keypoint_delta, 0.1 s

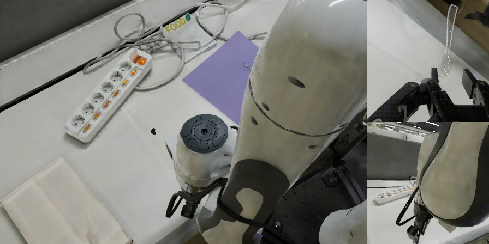R 26 815 250, -2 100 2, -31 1 -95, 38. Camera 872, 0 87 49, 100 0 0

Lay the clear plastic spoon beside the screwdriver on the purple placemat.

R497504504496500504495500495
